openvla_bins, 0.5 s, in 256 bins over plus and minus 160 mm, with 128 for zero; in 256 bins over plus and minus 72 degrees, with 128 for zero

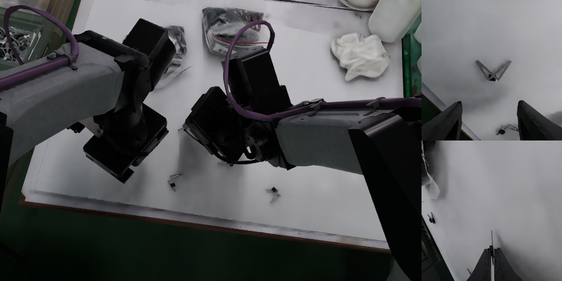R -31 -22 766, -61 -1 80, 58 67 45, 2. L -116 30 724, -3 44 90, 58 -72 37, 46. Camera 720, 4 -41 -91

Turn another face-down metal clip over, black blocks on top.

128 128 129 128 128 128 0 128 130 128 129 127 129 132
